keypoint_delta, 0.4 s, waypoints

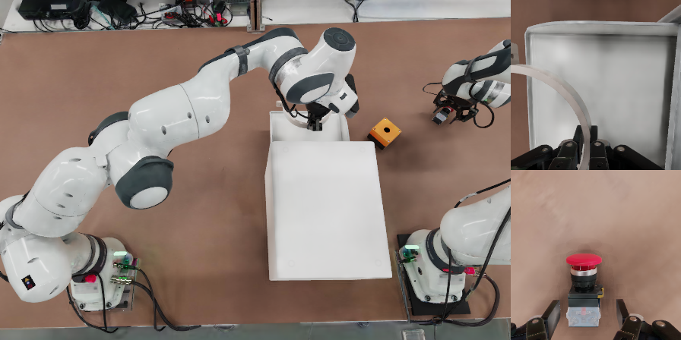R 693 1005 599, 0 100 -1, 73 0 -68, 61. L 157 836 472, 0 100 0, 3 0 -100, 8. Camera 1038, -2 93 36, 100 2 0

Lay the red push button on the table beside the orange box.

R499500500531500471469500529 L502539499499500508499499493
